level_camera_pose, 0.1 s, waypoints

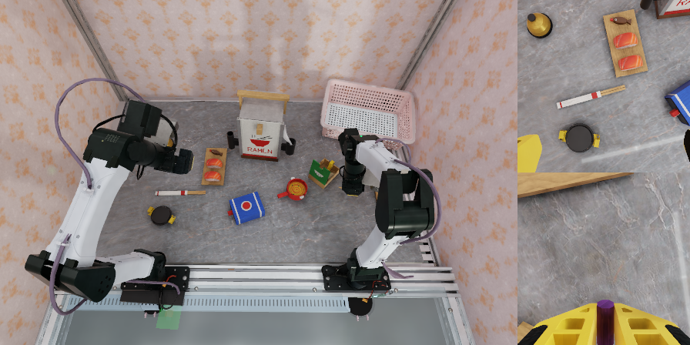R 326 872 445, 25 97 -5, -24 1 -97, 10. L -239 653 424, 10 88 47, 98 0 -21, 93. Camera 939, 1 86 50, 100 -1 0
R582718361525597495476501403010 L440663356510588547598500479093

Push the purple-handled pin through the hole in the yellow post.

R583720362524597494471501404002 L440663356510588546598500479093
